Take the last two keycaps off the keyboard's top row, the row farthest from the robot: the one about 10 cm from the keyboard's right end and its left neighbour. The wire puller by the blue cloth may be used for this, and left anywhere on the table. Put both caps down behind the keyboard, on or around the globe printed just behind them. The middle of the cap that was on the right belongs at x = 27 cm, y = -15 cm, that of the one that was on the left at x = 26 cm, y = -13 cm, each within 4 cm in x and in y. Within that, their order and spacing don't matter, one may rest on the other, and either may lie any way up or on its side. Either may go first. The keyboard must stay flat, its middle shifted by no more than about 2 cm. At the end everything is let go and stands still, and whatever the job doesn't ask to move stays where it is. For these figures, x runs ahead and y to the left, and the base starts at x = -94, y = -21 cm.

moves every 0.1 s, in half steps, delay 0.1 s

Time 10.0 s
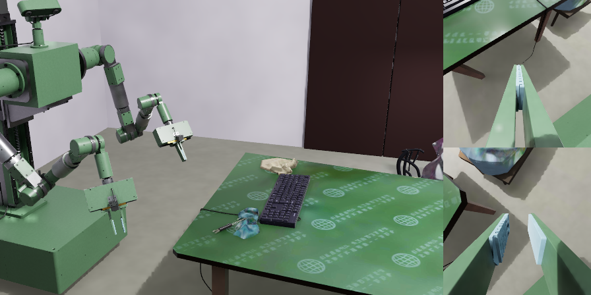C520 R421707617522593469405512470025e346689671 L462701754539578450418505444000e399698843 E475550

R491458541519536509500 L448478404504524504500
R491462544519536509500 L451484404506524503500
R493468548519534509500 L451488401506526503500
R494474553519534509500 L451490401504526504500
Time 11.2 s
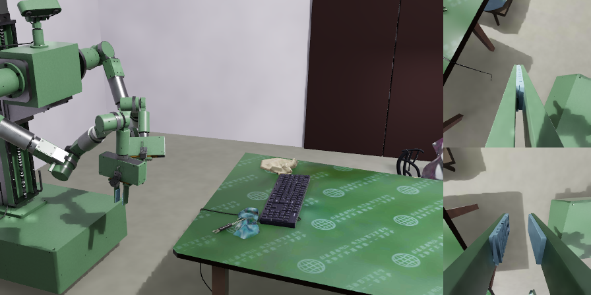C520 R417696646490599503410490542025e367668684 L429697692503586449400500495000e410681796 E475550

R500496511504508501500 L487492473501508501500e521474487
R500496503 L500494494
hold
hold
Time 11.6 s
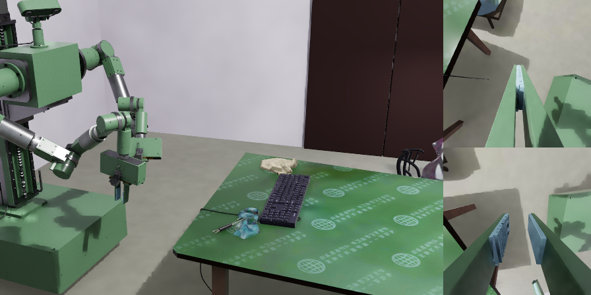C520 R417695648489599506412488546025e369667684 L427695687500587450400500500000e413677792 E475550

hold
B505501500
B510502501
B514503503
B517504503
B518505504
B518505504
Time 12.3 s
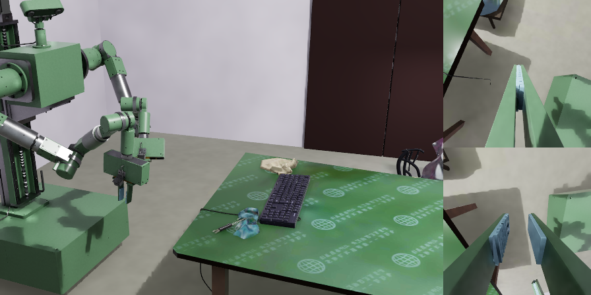C520 R420695648489599506412488546025e371667684 L430695686500587450400500500000e416677792 E475550

B518505504
B518505504
B519505504
B519505504
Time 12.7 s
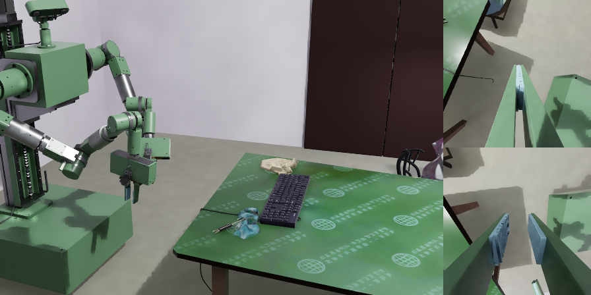C520 R426695648489599506412488545025e377667684 L435695687500587450400500499000e420677792 E475550

B519505505
B518505505
B518505504
B518505504
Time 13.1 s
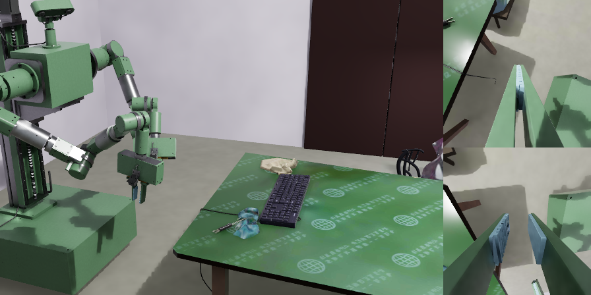C520 R433695648489599506411488544025e383667684 L441695687501587450400500498000e425677792 E475550

B518505504
B518505504
B518505504
B518505504
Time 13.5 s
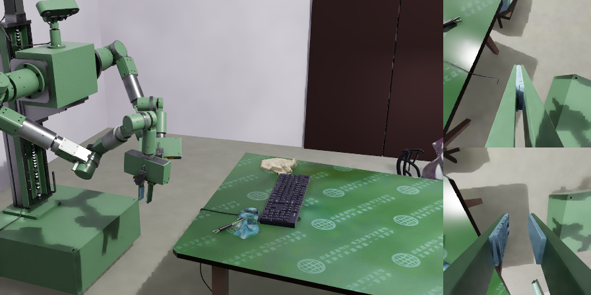C520 R437695649489599505411488544025e388667684 L446695687501587450400500497000e429677792 E475550

B519505504
B519505505
B519505505
B518505505
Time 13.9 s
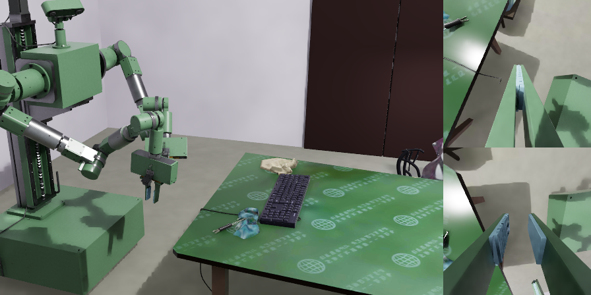C520 R444695649489599505411488543025e394667684 L452695688502587450400500497000e434677793 E475550

B518505504
B518505504
B518505504
B518505504
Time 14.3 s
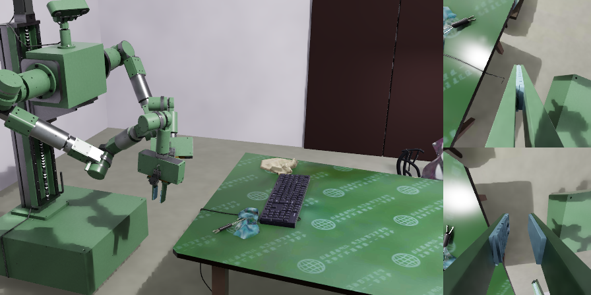C520 R450695649489599505410488542025e399667684 L457695688502587450400500496000e439677793 E475550

B518505504
B518505504
B519505504
B519505505
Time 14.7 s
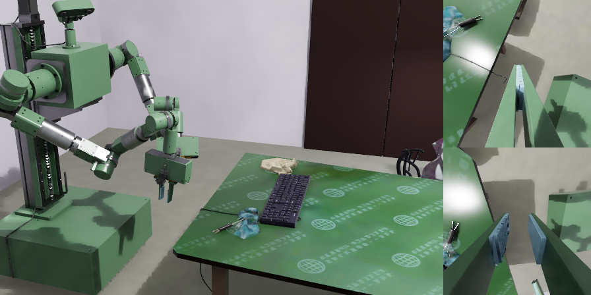C520 R455695650489599505410488542025e404667684 L463695689502587450400500495000e443677793 E475550

B519505505
B518505504
B518505504
B518505504
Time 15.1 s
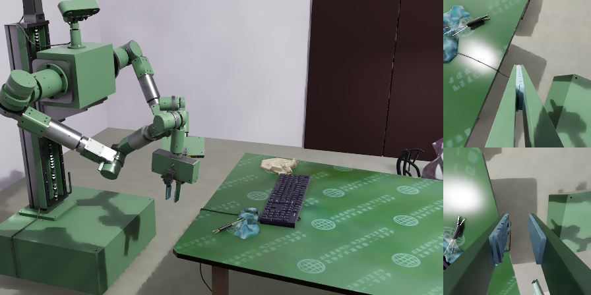C520 R461695650489599505410488541025e410667684 L468695689503587450400500494000e448677794 E475550

B518505504
B518505504
B519505504
B519505505
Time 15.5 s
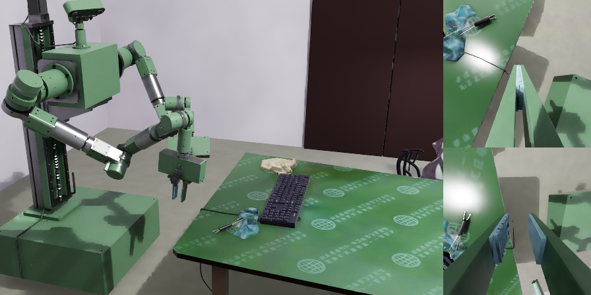C520 R466695651489599505409488540025e415667684 L473695690503587450400500493000e452677794 E475550

B519505505
B518505504
B518505504
B518505504
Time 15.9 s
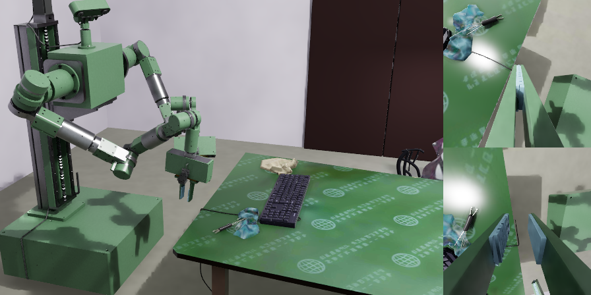C520 R472695651489599505409488539025e421667684 L479695691504587450400500493000e457677795 E475550

B518505504
B518505504
B518505504
B518505505
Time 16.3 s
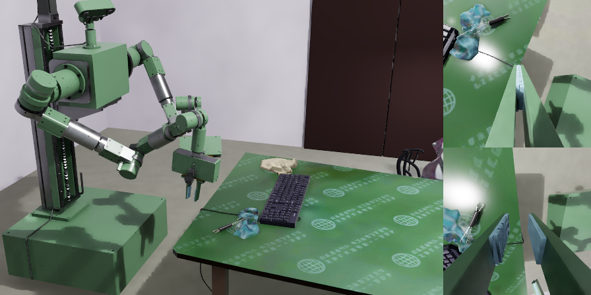C520 R478695652489599505409488539025e426667684 L484695691504587450400500492000e462677795 E475550

B519505505
B519505504
B519505504
B519505504
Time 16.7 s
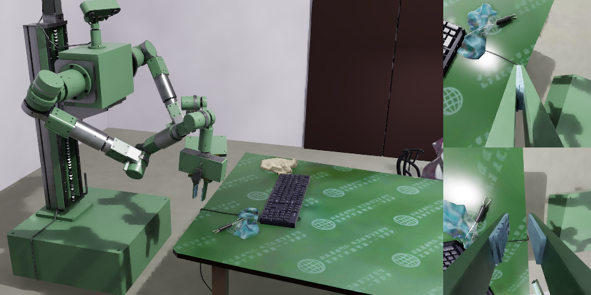C520 R483695653489599505408488538025e431667685 L489695692504587450400500491000e466677796 E475550

B518505504
B518505504
B518505504
B518505504
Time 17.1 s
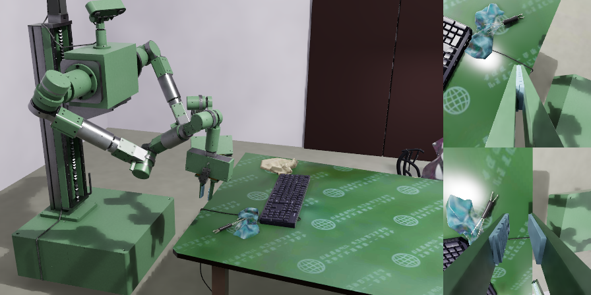C520 R489695653489599505408488537025e437667685 L495695693505587450400500490000e471677796 E475550

B518505505
B518505505
B518505504
B519505504
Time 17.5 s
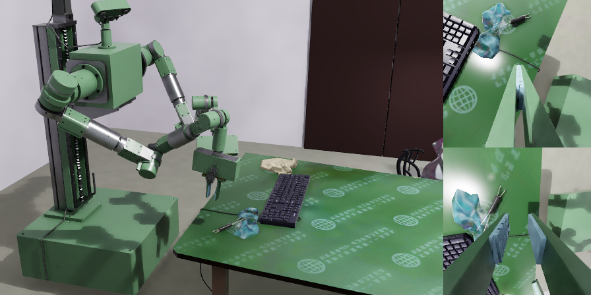C520 R495695654489599505408488536025e442667685 L500695694505587450401500489000e475677797 E475550

B519505504
B519505504
B518505504
B518505504
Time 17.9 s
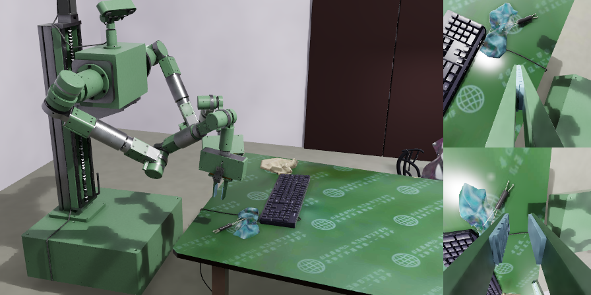C520 R500695655488599504407488536025e447667686 L505695694506587450401500489000e479677798 E475550

B518505505
B518505505
B519505504
B519505504
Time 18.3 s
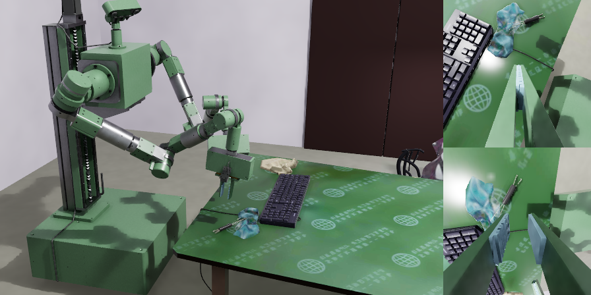C520 R506695656488599504407488535025e453667686 L511695696506587450401500488000e484677798 E475550

B519505504
B518505504
B518505504
B518505504
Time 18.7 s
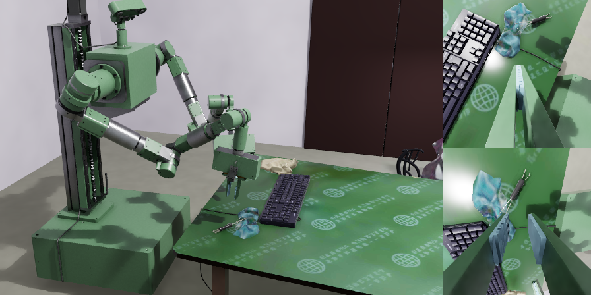C520 R511695657488599504407488534025e458667687 L516695696506587450401500487000e488677799 E475550

B518505505
B518505505
B518505504
B519505504
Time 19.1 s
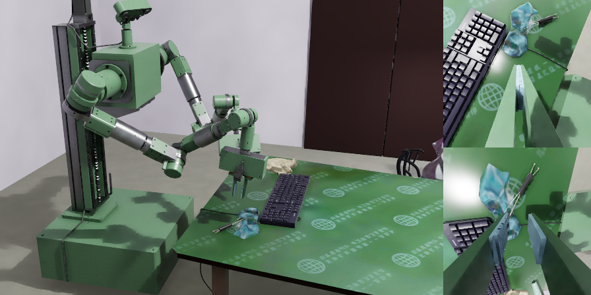C520 R517695658488599504407488533025e464667687 L522695698507587450401500486000e493677800 E475550

B519505504
B519505504
B518505504
B518505504
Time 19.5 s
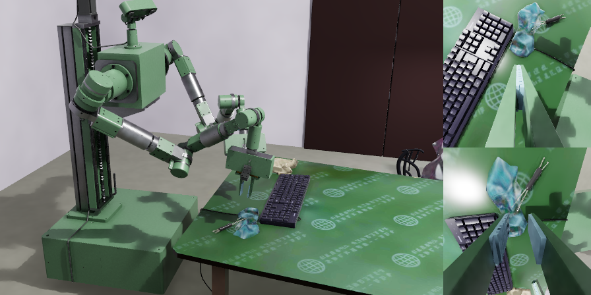C520 R523695659488599504406488533025e469667688 L527695698507587450401500485000e498677801 E475550

B518505504
B518505504
B519505505
B519505505
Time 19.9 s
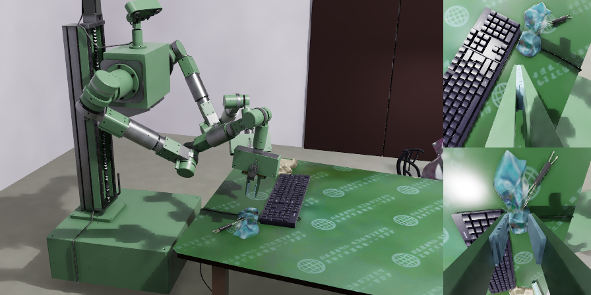C520 R529695660488599504406488532025e475667688 L532695700508587450401500485000e502677802 E475550

B519505504
B519505504
B518505504
B518504504
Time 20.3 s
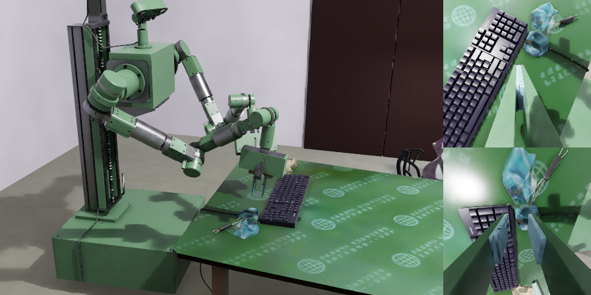C520 R534695661488599504406488531025e480667689 L538695701508587451401500484000e507677802 E475550

B518504504
B518504504
B518505504
B518505504
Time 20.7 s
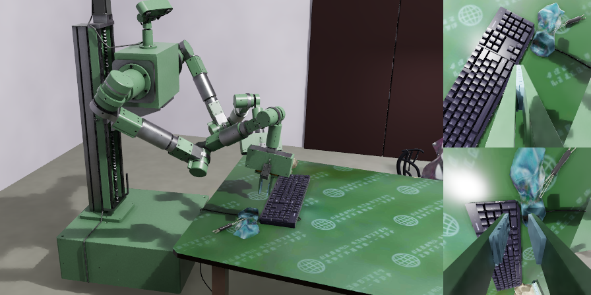C520 R540695662488599504406488531025e485667690 L543695702508587451401500483000e511677803 E475550

B519505505
B519505505
B519505504
B519505504
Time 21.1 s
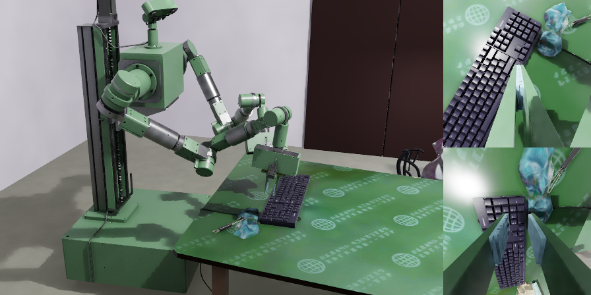C520 R545695663488599504405488530025e491667690 L548695703509587451402500482000e515677804 E475550

B518505504
B518505504
B518505504
B518505504
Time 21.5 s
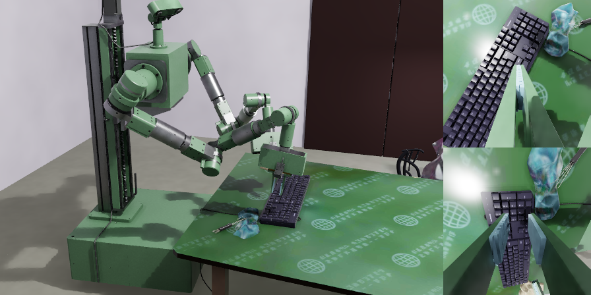C520 R551695664488599504405488529025e496667691 L553695704509587451402500482000e520677805 E475550

B519505504
B519505505
B519505505
B518505504
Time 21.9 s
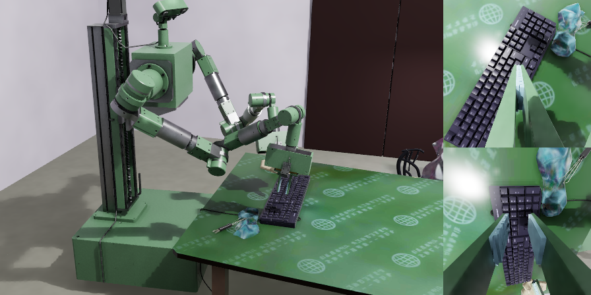C520 R557695666488599503405488528025e501667692 L559695706510587451402500481000e524677806 E475550

B518505504
B518505504
B513503503
B509502502
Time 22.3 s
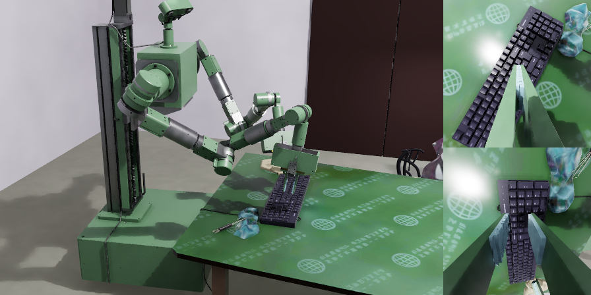C520 R561695667488599503405488528025e506667693 L563695707510587451402500480000e528677807 E475550

hold
hold
hold
hold
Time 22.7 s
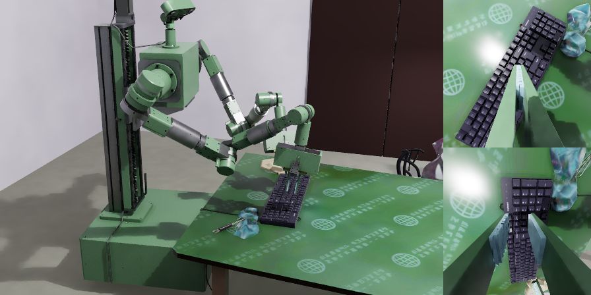C520 R563695667488599503405488527025e507667693 L565695707510587451402500480000e529677806 E475550

R509516503 L506508484
R517532507500498500500 L513520466500498500500
R521548512 L522534451
R525562514500498500500 L527546440500498500500e509472472
R516556509 L517544459e508482487
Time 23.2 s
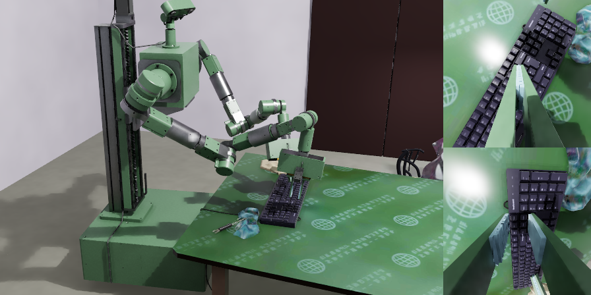C520 R568705669489599503404488527025e506668693 L569704698511587451402500478000e529675803 E475550

R505544504 L508540480
R500530503e491516484 L503532493
R500520500e493516480 L499522498
R500508497 L500510500
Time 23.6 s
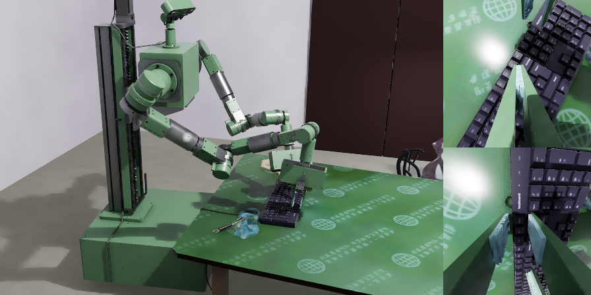C520 R569713670489599503404488526025e504671692 L570711694511586451402500478000e529674802 E475550

hold
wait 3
L500500500
L500504500
L500506500
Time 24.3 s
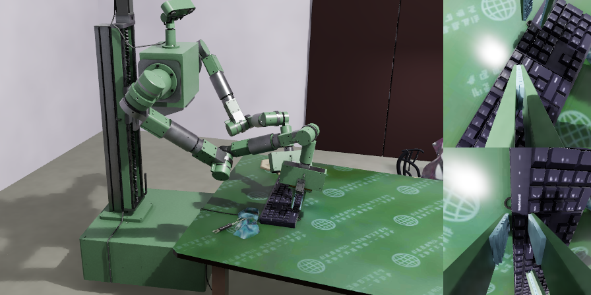C520 R569713670488599503404488526025e504672691 L570711694511586451402500478000e529674802 E475550

L500506500
L500506500
L500506500
L498506501
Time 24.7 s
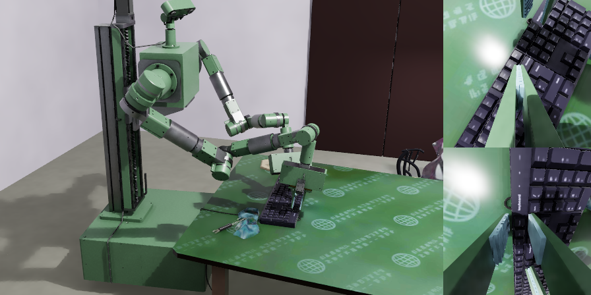C520 R569713670488599503404488526025e504672691 L570713694511586451402499478000e529675802 E475550

L498506501
L500506500
L500506500
L500506500
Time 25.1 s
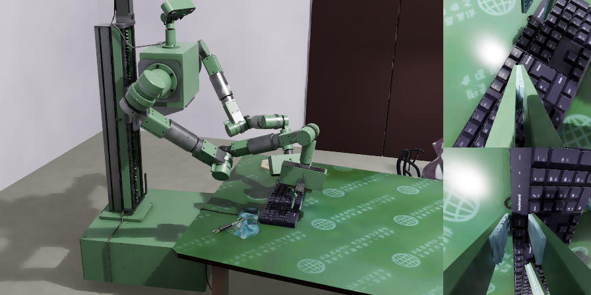C520 R569713670488599503404488526025e504672691 L570714694511586451402499478000e528675802 E475550

L500506500
L500506500
L500500500
L500500500
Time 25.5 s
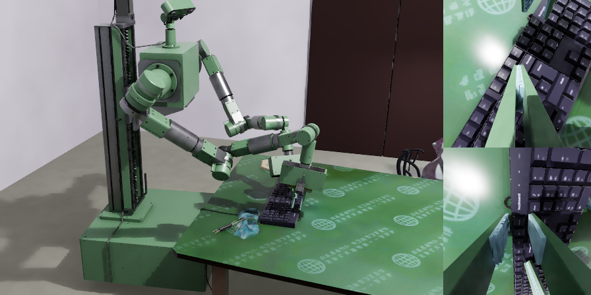C520 R569713670488599503404488526025e504672691 L570715694511586450402500478000e528676803 E475550

L500500500
L498496501
L498496504
L499498503
L500502500
L500504500
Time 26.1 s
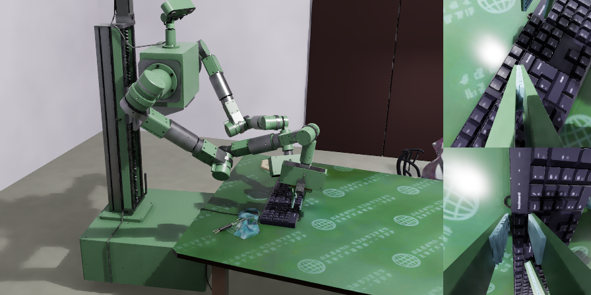C520 R569713670488599503404488526025e504672692 L570715694511586450402500478000e528676803 E475550

hold
hold
hold
hold
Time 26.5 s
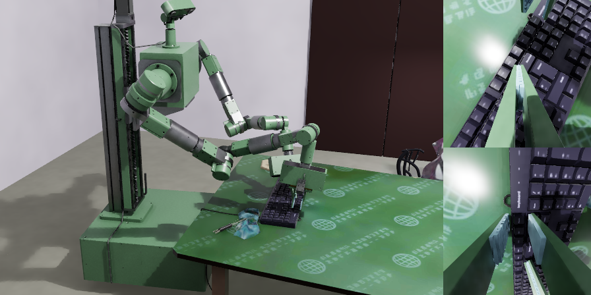C520 R569713671488599503404488526025e504672692 L570715694511586450402500478000e528676803 E475550

R499502498
R497504499
R499504498
R499504498
R499504498e497508482
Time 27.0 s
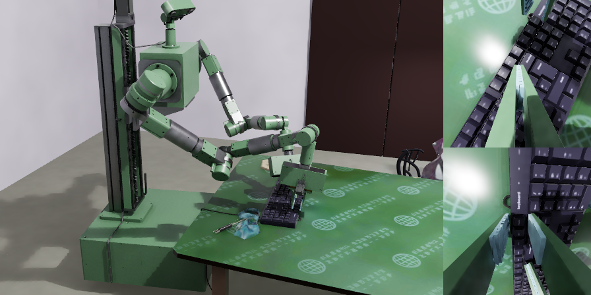C520 R569714670488599503404488526025e504672691 L570715694511586450402500478000e528676803 E475550

R499506498e498510480
R499506498
R500506500
R500506500
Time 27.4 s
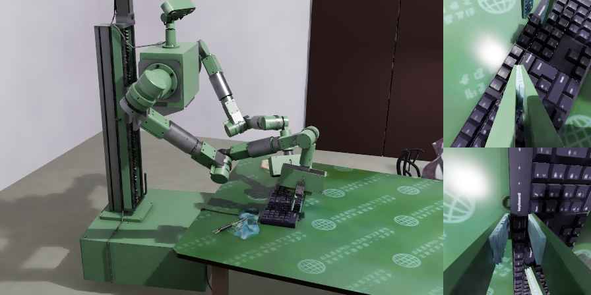C520 R569716670489599503404488526025e503674689 L570715694511586450402500478000e528676803 E475550

hold
R500502500
R500504500e499506484
R500506500e499508481
